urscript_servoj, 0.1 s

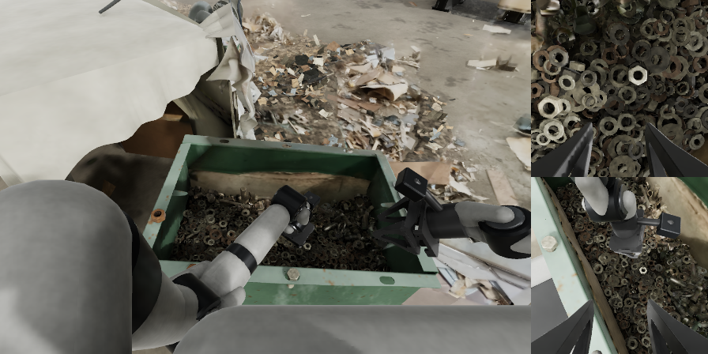R joints -47 94 -81 -130 39 -1 -19, 352 -166 340, 35 65 -67, 88 -48 0, 42. L joints -4 2 -35 -87 -5 70 -11, 475 -26 101, 22 -21 -95, -64 -77 2, 41. Torso joints 345. Base. Camera 63 58 779, 69 1 -72, 0 -100 -1
servoj([-0.8264, 1.6459, -1.4105, -2.2700, 0.6854, -0.0241, -0.3337]) # right
rq_move(135) # right
servoj([-0.0727, 0.0288, -0.6193, -1.5168, -0.0910, 1.2278, -0.1945]) # left
rq_move(139) # left
set_torso([0.345])
set_base([0.000, 0.000, 0.0000])

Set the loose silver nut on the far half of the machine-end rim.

rq_move(131) # right
servoj([-0.0708, -0.0256, -0.6191, -1.4531, -0.1107, 1.2001, -0.1708]) # left
rq_move(137) # left
set_base([0.000, 0.000, -0.0006])
